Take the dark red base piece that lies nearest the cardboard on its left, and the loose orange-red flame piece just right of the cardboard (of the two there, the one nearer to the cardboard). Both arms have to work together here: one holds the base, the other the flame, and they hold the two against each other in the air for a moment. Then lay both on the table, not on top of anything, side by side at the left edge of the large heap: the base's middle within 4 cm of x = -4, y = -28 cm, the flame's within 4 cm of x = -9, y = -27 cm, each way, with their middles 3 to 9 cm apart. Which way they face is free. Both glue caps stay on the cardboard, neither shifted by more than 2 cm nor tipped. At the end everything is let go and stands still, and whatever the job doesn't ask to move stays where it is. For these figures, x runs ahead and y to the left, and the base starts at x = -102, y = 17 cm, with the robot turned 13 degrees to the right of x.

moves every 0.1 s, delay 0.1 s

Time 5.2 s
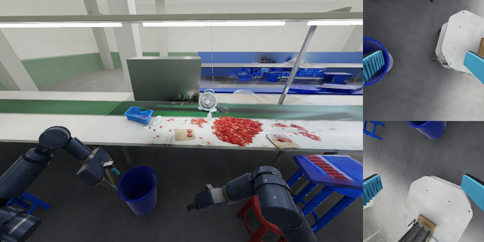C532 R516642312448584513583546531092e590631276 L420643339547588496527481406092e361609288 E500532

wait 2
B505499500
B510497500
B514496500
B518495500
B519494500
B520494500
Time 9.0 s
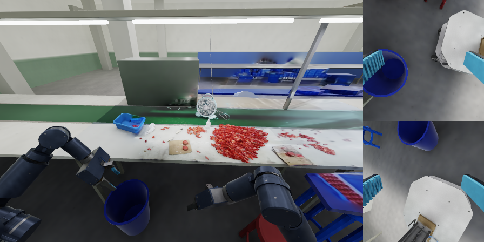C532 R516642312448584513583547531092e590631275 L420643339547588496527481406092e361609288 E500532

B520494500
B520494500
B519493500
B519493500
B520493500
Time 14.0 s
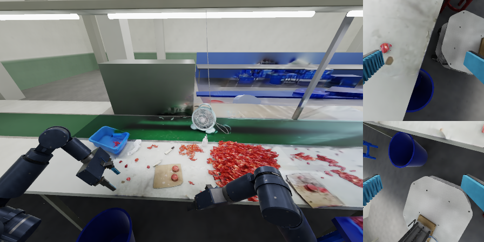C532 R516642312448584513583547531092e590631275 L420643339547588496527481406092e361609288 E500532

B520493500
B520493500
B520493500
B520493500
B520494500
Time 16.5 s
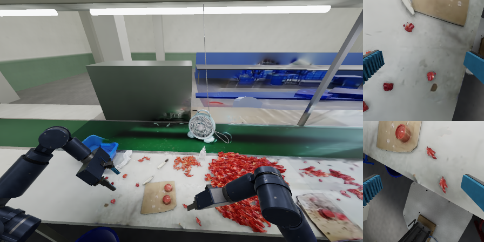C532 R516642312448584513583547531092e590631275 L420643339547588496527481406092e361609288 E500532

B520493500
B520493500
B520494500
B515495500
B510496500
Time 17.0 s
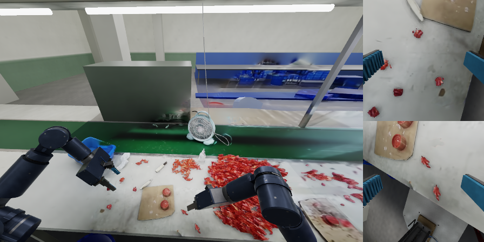C532 R516642312448584513583547531092e590631275 L420643339547588496527481406092e361609287 E500532

B506497500
hold
hold
hold
hold
R497501501497505499460 L502501500499498502460
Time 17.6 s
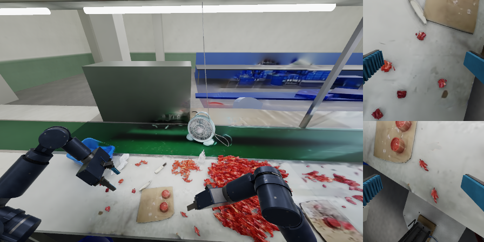C532 R516642312448584513583547531092e589631275 L420643339547588496527481406092e361609288 E500532

R495503501493510499460 L504503500498495503460
R493505501489517498460 L506505500496493504461
R491506502486523497477 L508506500496491505478
R490506501486525496493 L510506501496488506493
R491506501486527496500 L510507500494486507500
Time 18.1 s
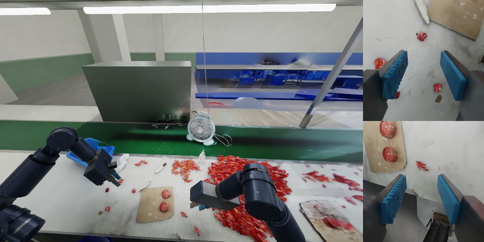C532 R513645313456589511589545494036e581629275 L424645339541591496541478412037e365609290 E500532

R492506501486527496500 L510508500494485508500
R492506501487528496500e486490506 L510508501495485509500
R492505501488528496500e490489509 L509507500496484509500
R494506502489528495500 L509507500496484508500
R493505501489529495500 L508508501496484508500
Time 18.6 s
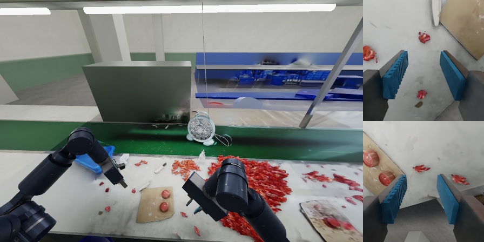C532 R509649313469595508572529437035e570625276 L429650339527596497569478431037e373610294 E500532

R493505501490529495500 L508508501497483508500
R493506501491529494500e489488507 L508508500498483508500
R493506500492529494500e493487510 L508508500498484509500
R495507502493529494500 L508509501498484508500
R494508501494530494500 L508510501499483508500
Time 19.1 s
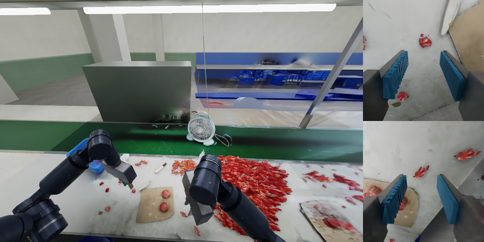C532 R506653314484599504526508404035e561619277 L433654340512599498590488459037e384611297 E500532

R494508500495530493500 L507511500500484508500
R494509500495530493500e495485512 L506512500500487506500
R495510502497527494500 L504514499500491504500e505501500
R497510502498523494500 L503514500500495503500e500501499
R498514501499513497500 L501512500
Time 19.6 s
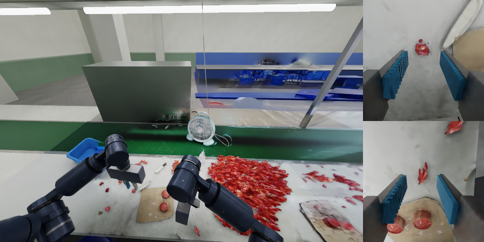C532 R503659314497600501470500405035e556613279 L436661340501600499598499482036e391612297 E500532

R499517501 L500510500
R500511500e507500506 L500505500
R500502500e506496508
hold
hold
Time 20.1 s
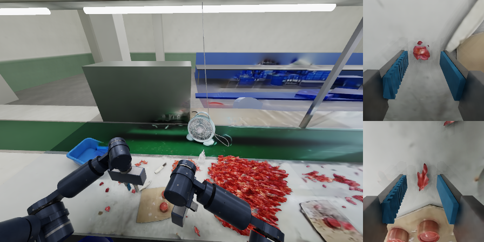C532 R503664314499600500464500407035e557612281 L436664340500600499599500483036e391613297 E500532

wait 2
R499501500500501499500 L499501500
R499501499 L499503499
R499500499 L499503499
R499501500e507494511 L499503500501500499500
R498502500e509492514 L499503500
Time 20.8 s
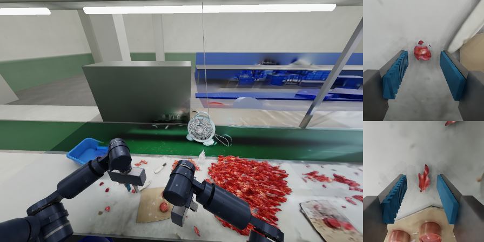C532 R502664314500600500462500407035e558611281 L436665340500600499599500484036e391614296 E500532

R501503501 L499503500
R500502500 L499503500
L499503500
R500501500e502496504 L500502500
R500502500e502497504 L500502500
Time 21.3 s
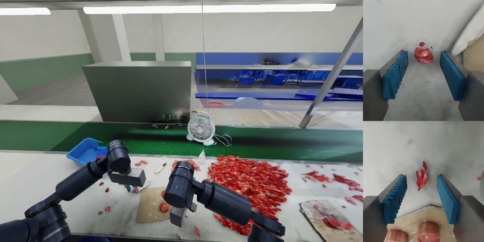C532 R502665314500600500463500407035e560610284 L435667340501600500599499484036e390615295 E500532

L500503500
R500502500 L500503500
R500503500 L500502500
hold
R500501500 L500499500
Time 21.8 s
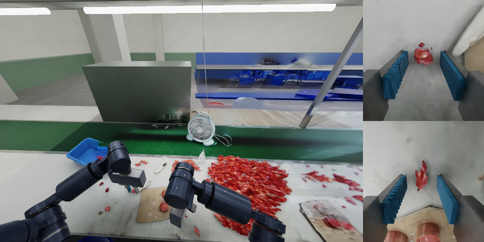C532 R501666314499600501463501407035e560610285 L436668340501600500599499484036e390615295 E500532

L500497500
L500498500
hold
R500502500
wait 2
R500501500
R500502500 L500501500
R500500500 L500500500
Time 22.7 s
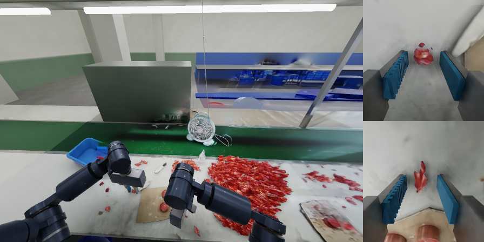C532 R501667314499600501463500407035e560610285 L436668340501600500599499484036e390615295 E500532

R500500500 L500500500
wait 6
R500500500500500500495 L500500500500500500495
R500500500500500500495 L500500500500500500495
R500500500500500500495 L500500500500500500495
R500500500500500500495 L500500500500500500495
R500500500500500500495 L500500500500500500495
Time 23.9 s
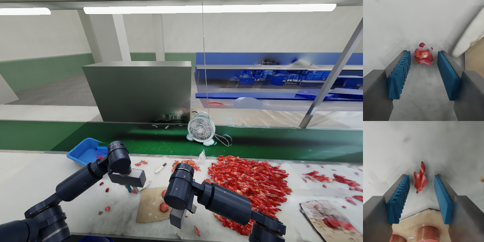C532 R501667314499600500463500407028e560610285 L435668340501600500599499484030e390615295 E500532

R500500500500500500495 L500500500500500500495
R500500500500500500495 L500500500500500500495
R500500500500500500495 L500500500500500500495
R500499500500500500495 L500500500500500500495
R500499500500500500495 L500499500500500500495
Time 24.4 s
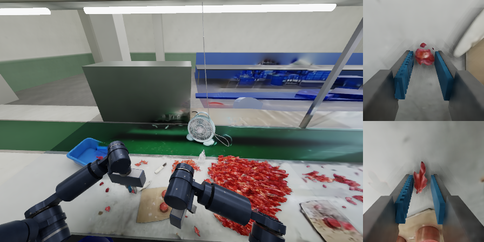C532 R501667314499600500463500407020e560610285 L435668340500600500599500484024e390615295 E500532

R500500500500500500495 L500499500500500500495
R500500500500500500495 L500500500500500500495
R500500500500500500495 L500500500500500500495
R500500500500500500495 L500499500500500500495
R500499500500500500495 L500500500500500500508
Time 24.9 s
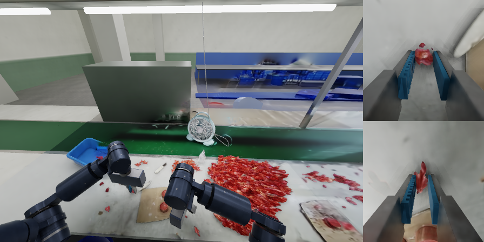C532 R501667314499600500463500407014e560610285 L435668340500600500599500484021e390615295 E500532

R500499500500500500508
hold
hold
hold
hold
R500500500500500500514
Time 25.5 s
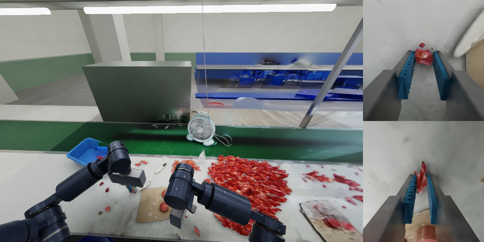C532 R501667314499600500463500407013e560610285 L435668340500600500599500484021e390615295 E500532

R500500500500500500514
hold
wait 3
R500501500
R500502500
hold
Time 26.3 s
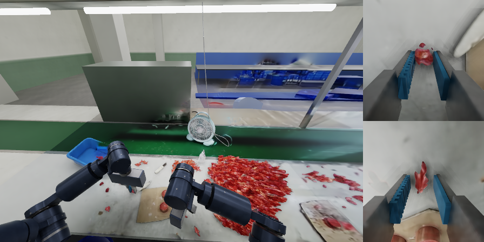C532 R501667314499600500462500407027e561610285 L435668340500600500599500484021e390615295 E500532

R500502500
R500503500
hold
R500499500
R500497500
R500498500
hold
hold
R500501500
hold
R500501500
R500503500
R500503500
R500500500
hold
R500500500
R500499500
R501498500
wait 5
R499500500500500500495
R499500500500500500495
R500500500500500500495
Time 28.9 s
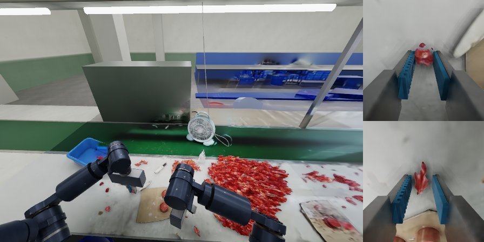C532 R501668314499600500463500407024e561610285 L435668340501600500599500484021e390615295 E500532

R500500500500500500495
R500500500500500500495
R500500500500500500495
R500500500500500500495
R500500500500500500495
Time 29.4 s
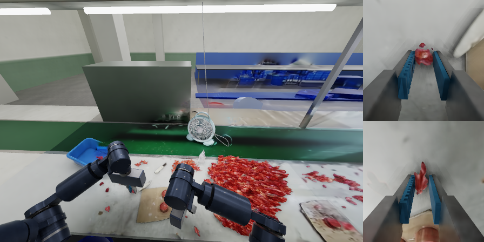C532 R501668314499600500463500407016e561610285 L435668340501600500599500484021e390615295 E500532

R500500500500500500495
R500500500500500500495
R500500500500500500495
R500500500500500500508
hold
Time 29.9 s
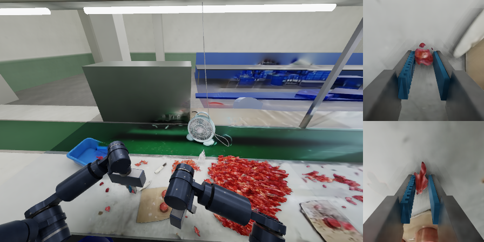C532 R501668314499600500463500407015e561610285 L435668340501600500599500484021e390615295 E500532

hold
hold
R500494500500496501500 L500492500500501499500
R500489500501492502500 L500484500499503499500
R499489501503481503500 L504479499498511496500
R498491501504470505500e519498513 L507477498498517492500
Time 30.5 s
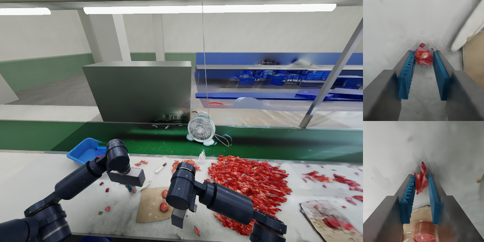C532 R501665314497600502473501404015e562610286 L436664339503600498598497479021e389614296 E500532

R498492502505467505500e522499514 L511480496498519490500
R499492503506466505500 L515484495498521490500
R497493503507466505500 L517488495499521490500
R497494504508466505500 L517490495499520489500
R496495503509466504500 L517492495500520489500
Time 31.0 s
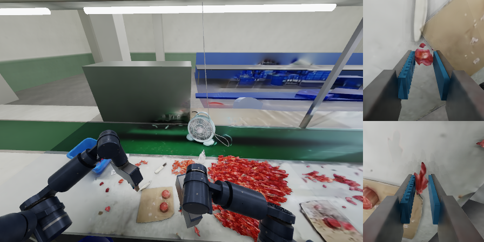C532 R500660315485599508538513408015e572610292 L443655337520598491579479443021e387610298 E500532

R496495503510466503500 L517494495501520489500
R496496504510466503500 L517495495501520488500
R495496505511467503500 L517496495502519487500
R495497504513468502500e513506499 L517497495503518487500
R495497504514467502500e512508497 L517497494504519488500
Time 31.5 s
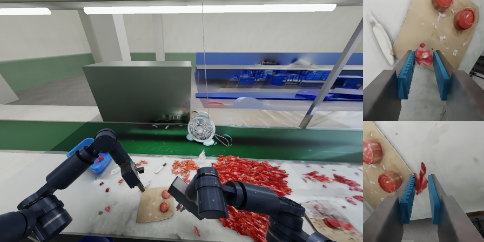C532 R497658317472595513585531457015e582609296 L453652335537591483544467417021e386609299 E500532

R495497503514468502500 L517497494504518487500
R495498504515468501500 L518497495505518486500
R495498505516468500500 L518497494506518486500
R495497505517469501500e513503500 L518497494506517486500
R494497504518470500500e512506497 L518497494506516486500
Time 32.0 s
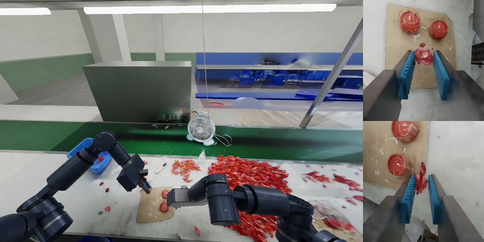C532 R493656319458589519588535534015e591610297 L463650331554581476499472404021e386612297 E500532

R494498503518470499500 L519497494507516486500
R494497505519470499500 L521496493508516485500
R493496505520471499500 L522496493508515485500
R493496505519474499500e510503498 L521496493508513486500
R494496505518478499500e507505497 L521496493508511487500
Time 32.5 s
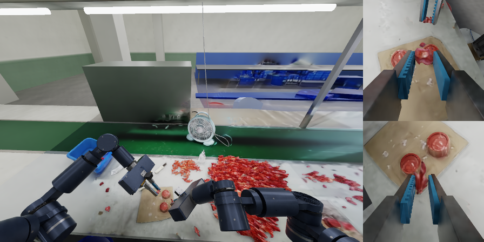C532 R490654321448582523557513581015e597609298 L473648328565570470467490406021e389614295 E500532

R492495504511487499500 L519497494504506492500
R491493505505494500500 L517498494501502497500
R494495503502497500500 L509499497
R498499501 L502499500
hold
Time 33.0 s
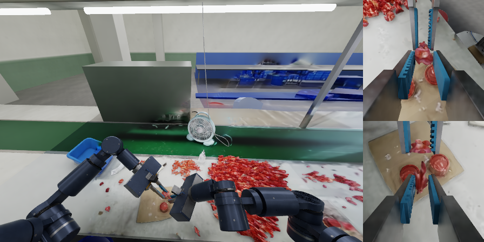C532 R487652323444578526541500591015e597608299 L481647326570564468458500409021e392616294 E500532

hold
hold
R498498500
R495495500
R494494501
R494495502
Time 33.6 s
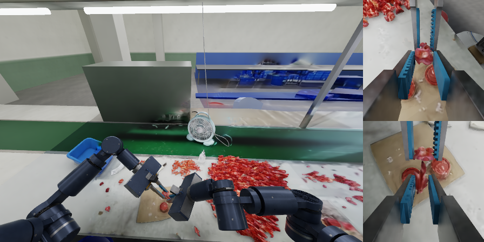C532 R485651323444578526541500591015e596608299 L481647326570564468458500409021e392616294 E500532

R495496502
R497497501e495504497
R499498500e497505496
hold
hold
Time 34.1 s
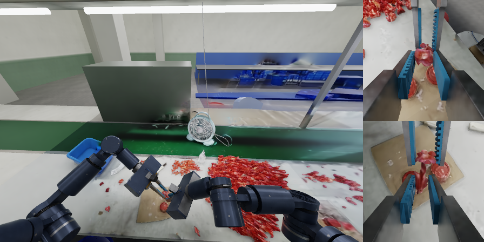C532 R484650324444579525541500591016e594608299 L481647326570564469459501409021e392616294 E500532

hold
hold
hold
hold
hold
hold
hold
hold
hold
hold
R500500500
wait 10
R507504499499501499500
R514508497498502498500
R522509499493505493500
R528510502488509489500
R530508504487511487500
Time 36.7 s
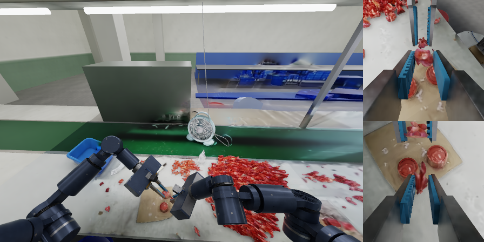C532 R491653323451584522546503589016e594607300 L481647326570564469459501409021e392616294 E500532

R528506503487511486500e481495501
R527505503488511486500e477499498
R525506501489512486500
R527508502490512484500
R528509503490512484500
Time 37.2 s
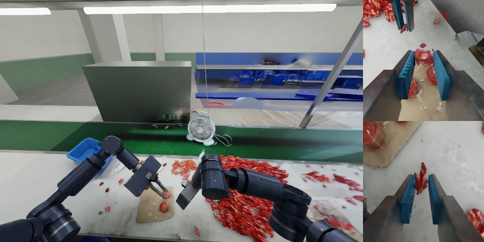C532 R506657326480598509567506574016e585603301 L481647326570564469459501409021e392616294 E500532

R527513503492511487500e482504493
R525517503495509489500e486512490
R514519500497504494500
R504517500
R502511500
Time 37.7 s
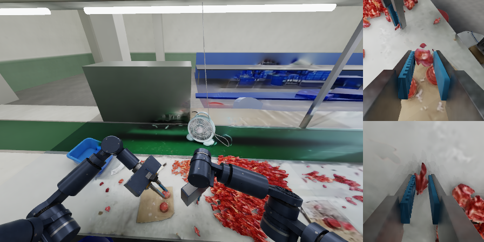C532 R517664327500600500578500563015e578603299 L481647326570564469459501409021e392616294 E500532

R501506500
R500503500e498507495
Re498506496
hold
hold
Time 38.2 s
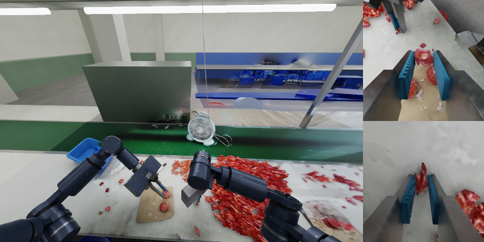C532 R518667327500600500578500563015e578605298 L481647326570564469459501409021e392616294 E500532

hold
R501500500500500500515
R500500500500500500515
hold
hold
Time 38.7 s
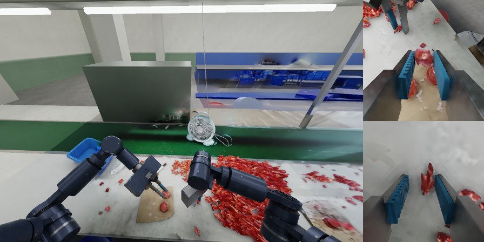C532 R518667327500600500578500563031e578605298 L481647326570564469459501409021e392616294 E500532

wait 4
R501488500
R501476500
R510461498501500501500
R521450497502500502500
R538460495507500505500e531517498 L508502503500498502500
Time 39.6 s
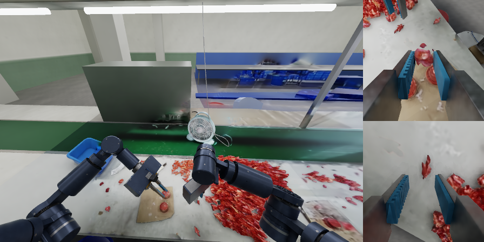C532 R522652326498600502578500563031e584604299 L481647326570564468459501409021e394616295 E500532

R552471492511500508500e547532489 L517504507500496504500
R555482491510501508500 L530505512501491508500
R552487492510501508500 L539506516501486512500
R540491494507500505500 L543507518502483513500
R528495496503500502500 L544508519503481513500
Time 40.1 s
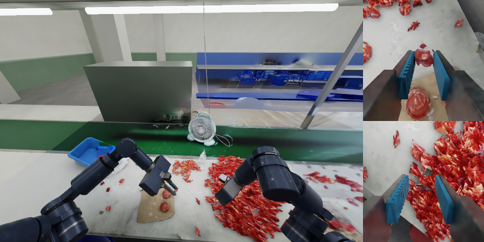C532 R546641323485597518578500563030e604613296 L495651332564574480476494403021e404614297 E500532

R513497498e522495500 L543512518504481511500
R503499499e515491504 L543514518504481510500
L534521513503485508500
L525526509503489505500
L512522506502494502500
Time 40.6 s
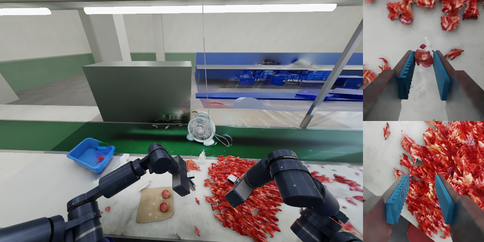C532 R552640322484597520578500563030e612612295 L516659341551586504511499401021e423609297 E500532

L503517500
Re508494502 L501511499
Re509494503 L500506500
L500502500
hold
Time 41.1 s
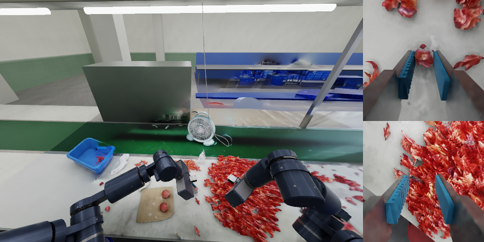C532 R551640322484597520578500563030e613611296 L518666342550586507515499401021e426610294 E500532

hold
hold
L500500501500500500514
L500500500500500500514
hold
hold
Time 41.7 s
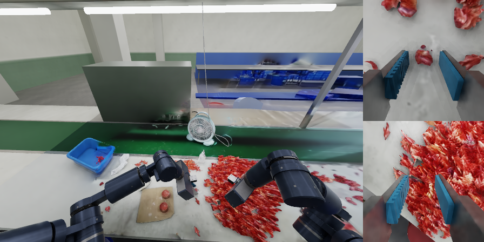C532 R552640322484597520578500563031e614611296 L518666342550586507515499401035e425610295 E500532

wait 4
L498490500
L497480500
L486469498
L475460496
L462466493
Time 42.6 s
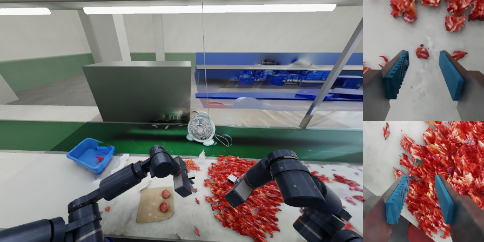C532 R552640322484597520578500563031e614611296 L514656341550586507514499401035e422610296 E500532

L452472491
L452480491e472512497
L456485492e476512495
L468490494
L478493495
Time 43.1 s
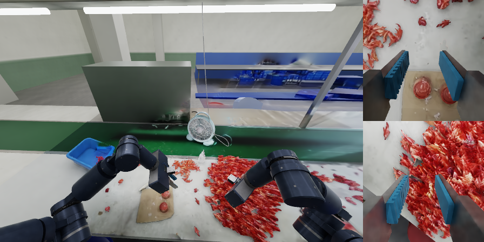C532 R552640322484597520578500563031e614611296 L491642337550586507514500401035e408614296 E500532

L489496497
L498499500
hold
hold
hold
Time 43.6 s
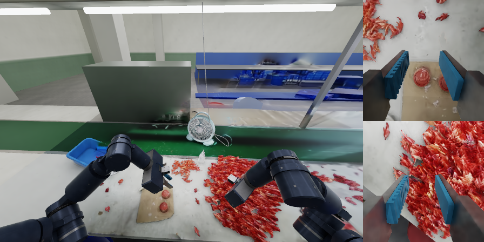C532 R552640322484597520578500563031e614611296 L487641336550586507514500401035e405615296 E500532

hold
hold
hold
hold
hold
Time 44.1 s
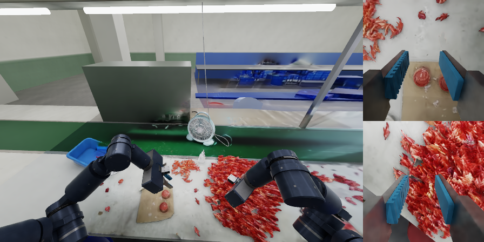C532 R552640322484597520578500563031e614611296 L487641336550586507514500401035e405615296 E500532

hold
hold
hold
hold
hold
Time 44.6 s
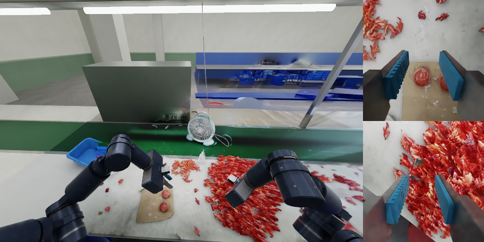C532 R552640322484597520578500563031e614611296 L487641336550586507514500401035e405615296 E500532

done
